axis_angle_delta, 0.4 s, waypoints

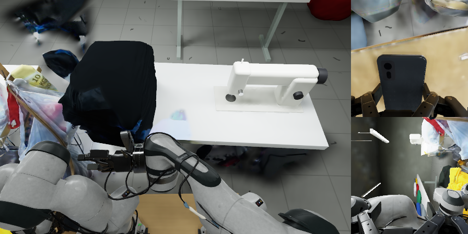R 154 317 1004, -7 100 0, 0 0 -100, 89. L 21 517 517, -5 -28 -96, 98 -18 0, 77. Camera -107 -7 1707, 55 1 -84, 2 -100 1

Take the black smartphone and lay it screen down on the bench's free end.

right position: 0.0 0.0 0.0; gripper: 8.9
left position: 0.1 0.1 -0.6; rotation: -0.77 -0.63 0.13 0.1; gripper: 6.0
